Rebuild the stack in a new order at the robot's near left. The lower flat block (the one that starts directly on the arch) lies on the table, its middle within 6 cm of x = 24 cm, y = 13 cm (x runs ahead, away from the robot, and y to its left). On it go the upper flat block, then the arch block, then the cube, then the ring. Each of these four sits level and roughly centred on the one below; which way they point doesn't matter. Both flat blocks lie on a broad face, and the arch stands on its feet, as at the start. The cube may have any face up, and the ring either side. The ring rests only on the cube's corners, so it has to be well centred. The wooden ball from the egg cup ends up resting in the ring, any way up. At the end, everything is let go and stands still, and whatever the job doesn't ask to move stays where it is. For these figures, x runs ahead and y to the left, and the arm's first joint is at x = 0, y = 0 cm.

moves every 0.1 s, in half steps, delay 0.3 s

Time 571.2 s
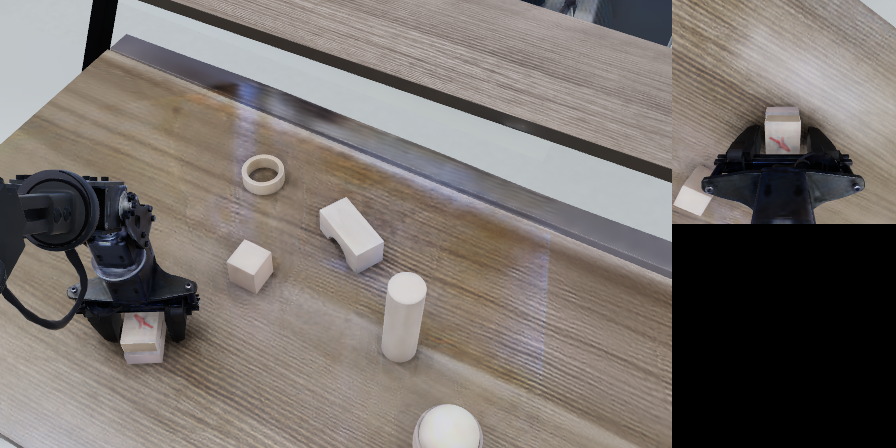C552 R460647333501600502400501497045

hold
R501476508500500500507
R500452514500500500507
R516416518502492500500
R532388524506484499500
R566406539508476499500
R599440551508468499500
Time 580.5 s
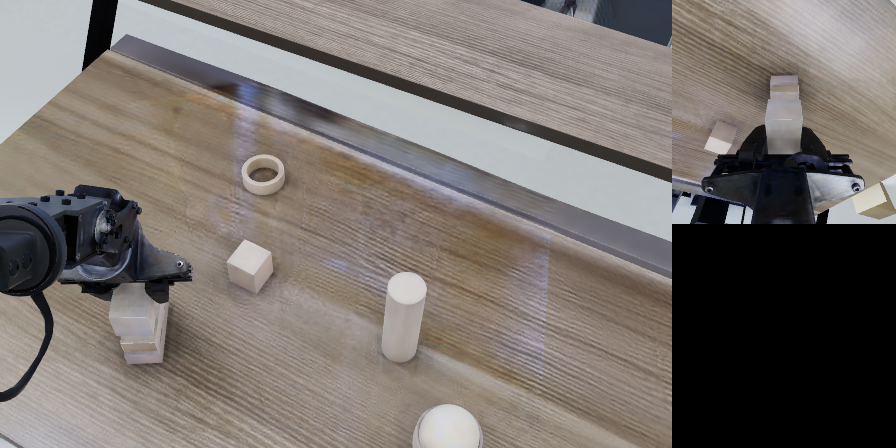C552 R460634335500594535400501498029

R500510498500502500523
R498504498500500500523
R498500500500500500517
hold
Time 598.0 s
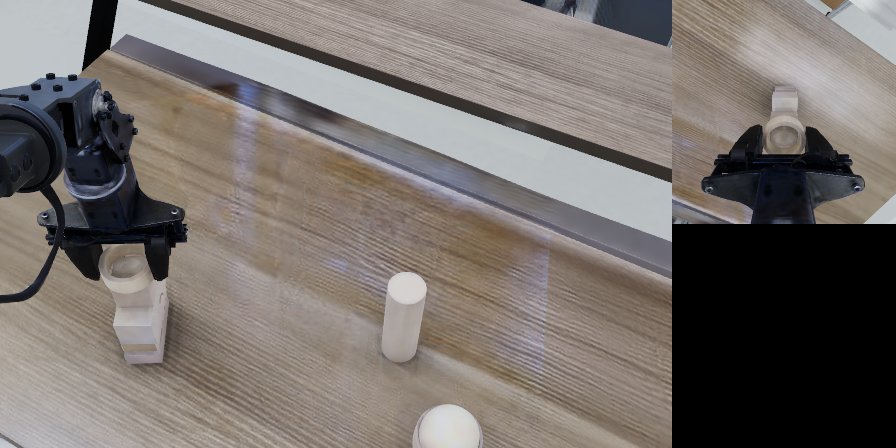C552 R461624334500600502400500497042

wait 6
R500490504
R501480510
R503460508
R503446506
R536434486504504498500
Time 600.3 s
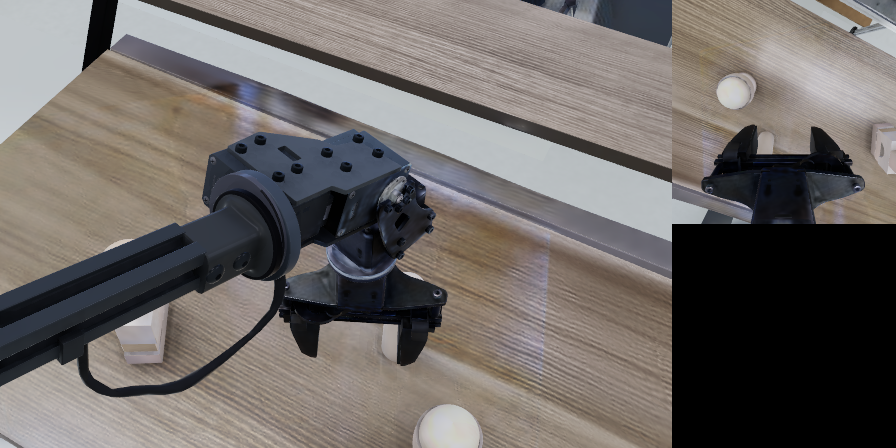C552 R510617309500600501400500509051

R518542484
R505522492
R501506492
R503500494
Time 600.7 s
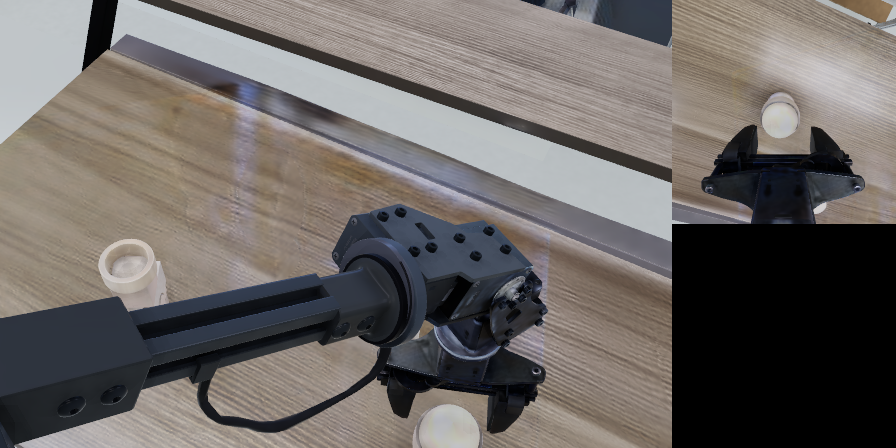C552 R520625305502600502401501515051

R505498494
R505498494
R505498494
R502500496
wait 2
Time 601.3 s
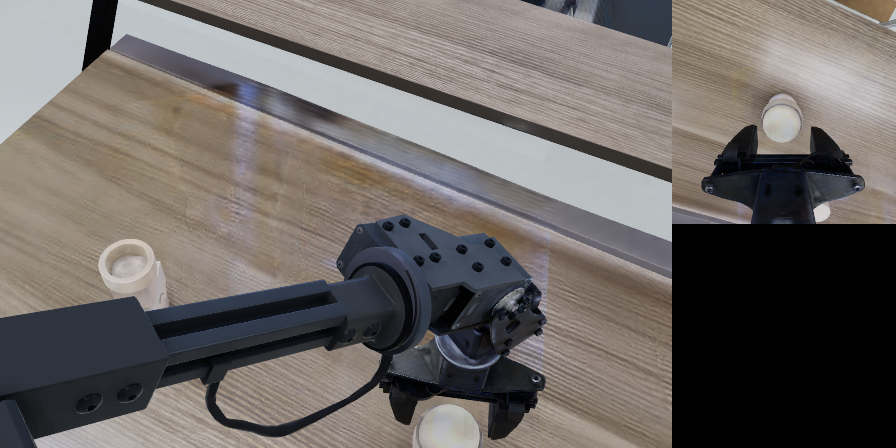C552 R520626304501600501401501515051

hold
R502514498
R502530498
R498534498
R498528498
R500514500
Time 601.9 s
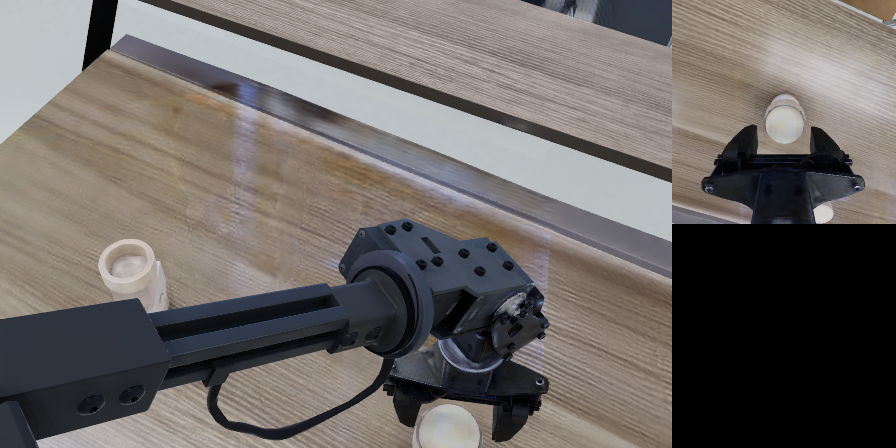C552 R521629304503600502401502515051

R498506500
hold
hold
R500502500500500500481
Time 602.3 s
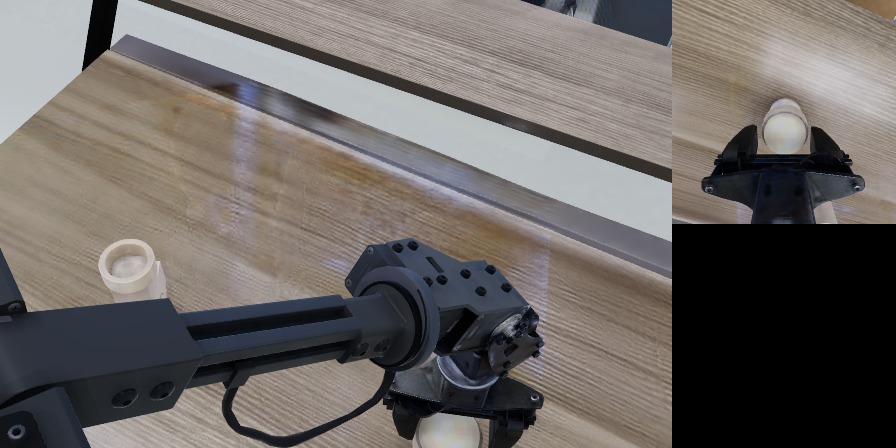C552 R521632304502600501401501516051

R500502500500500500481
R500500500500500498489
R500500500500500500492
R500500500500500500492
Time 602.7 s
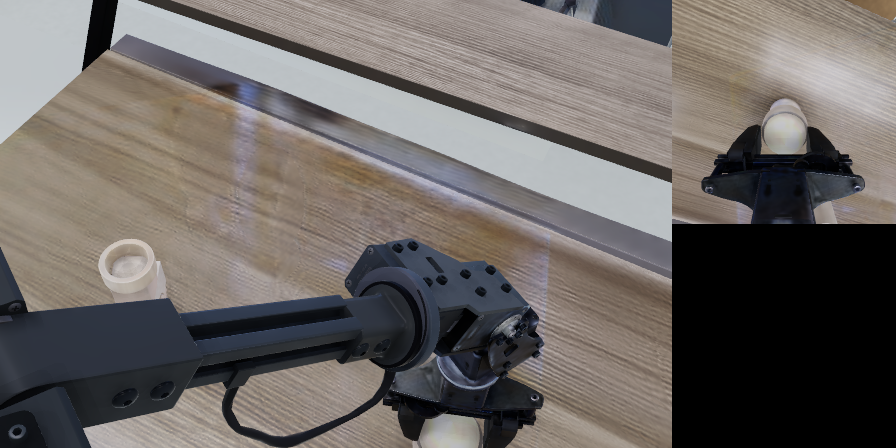C552 R521632304502600502401502515041

R498502500500500500492
R502490502
R508478505
R508464503
R506452505
R491422511
R476394518
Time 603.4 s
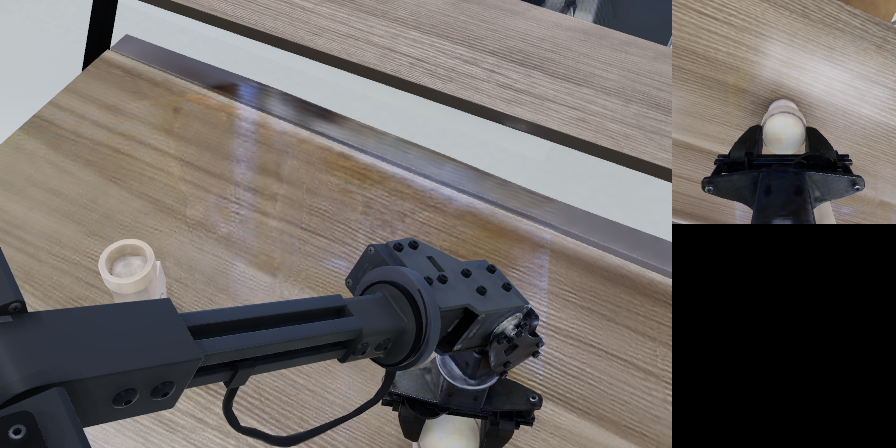C552 R520631304500600500401500515041

R442390534505494492490
R408402548505488494490
R385426562504484496490
R374446567504484496490
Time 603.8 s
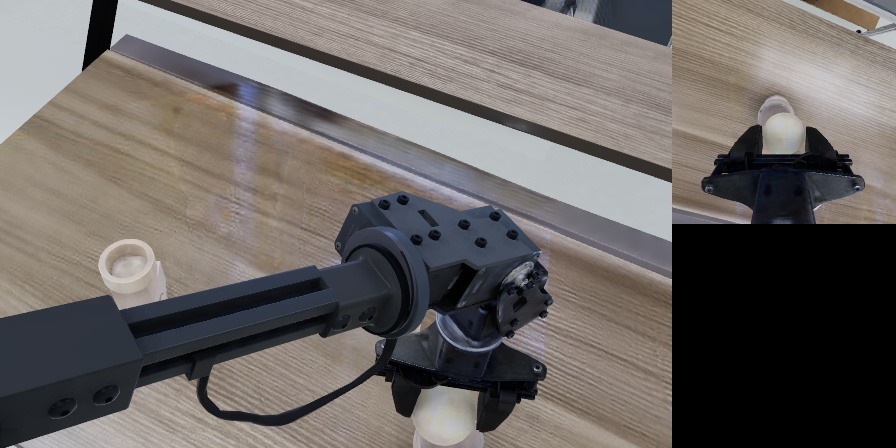C552 R516616305498600499401498516041

R368468570502484498490
R362482568502482500490
R362498566502482500490
R360508563500482500490
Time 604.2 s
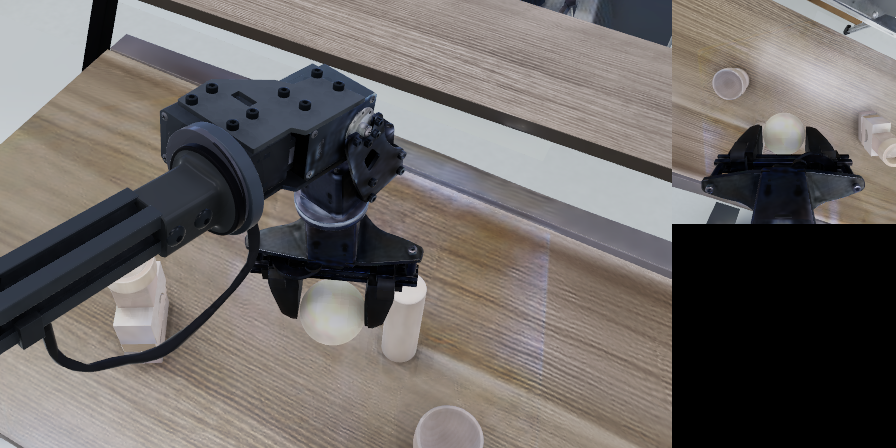C552 R494606318501600501400501510041

R377524555500482500490
R394534549502484500490
R434542529500492502490
R464542514500494502490
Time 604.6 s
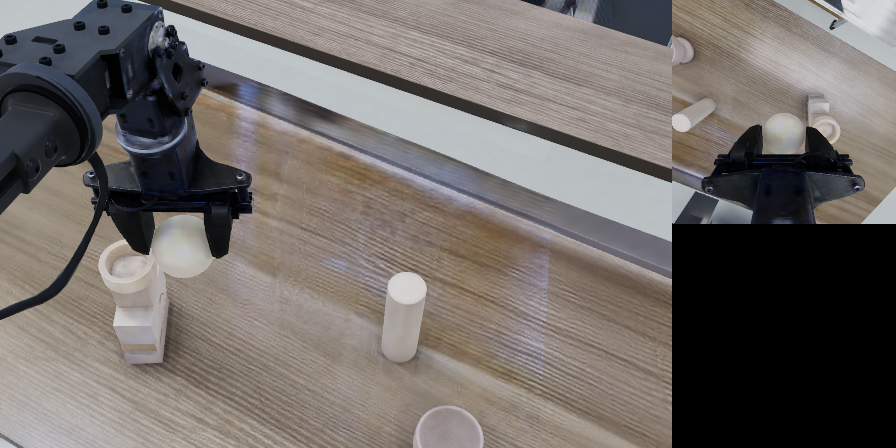C552 R469607329502600502400502501041

R485524504
R490508501
R490498501
R490498501
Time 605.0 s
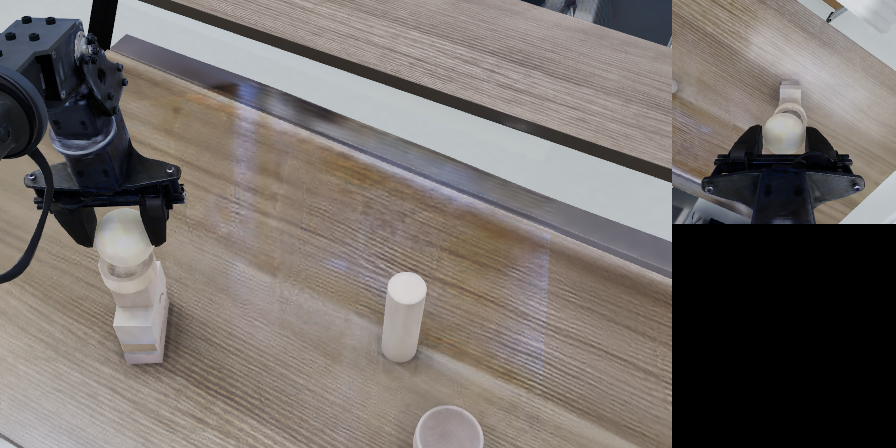C552 R462614333502600503400502496041

R492498501
R492498501
R494498501
R496498502
hold
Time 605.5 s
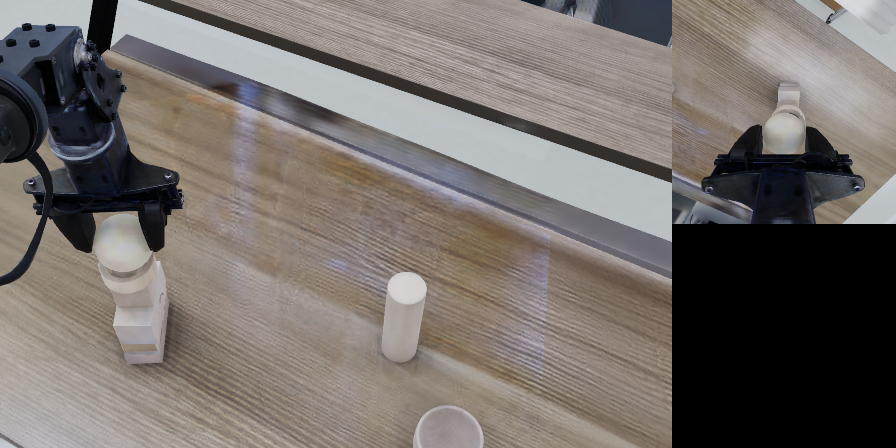C552 R462614333502600502400502496041

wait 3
R502506500
R504512498
R504514500
R504514498
R502512498
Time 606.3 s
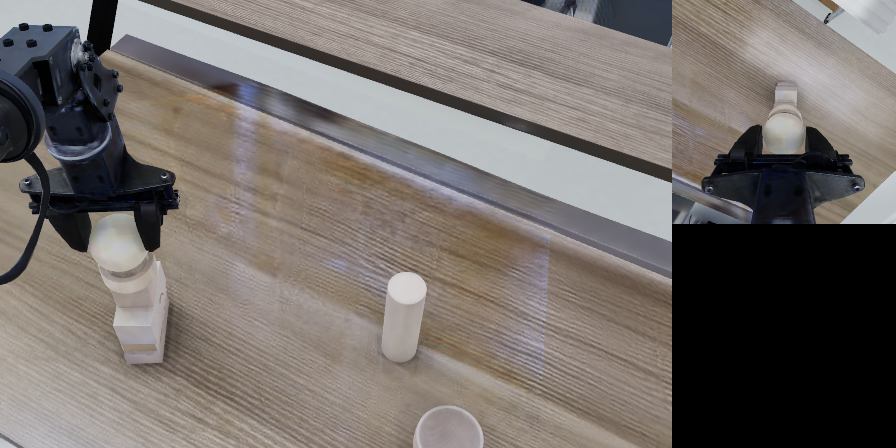C552 R461615334501600503400502497041

R502508498498500502514
R502506498498500502512
R504504498500500500509
R504502498
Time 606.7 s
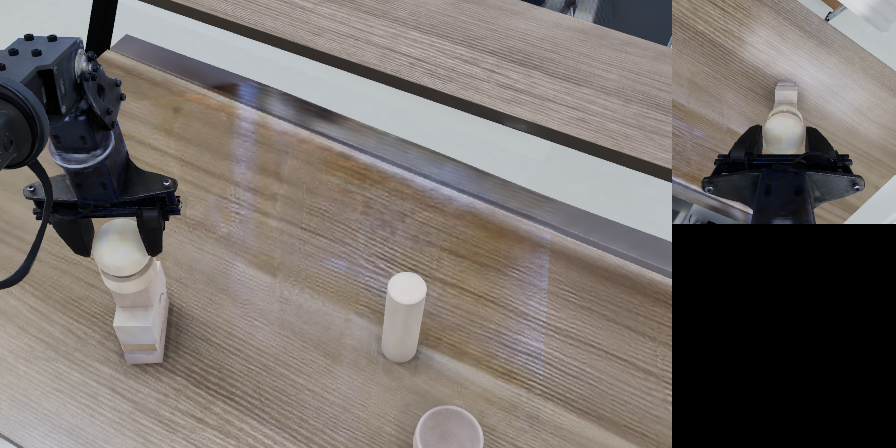C552 R461617334501600503400501497043

R504502498
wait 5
R502490502
R501478506
R502460504
R502448504
R502436504
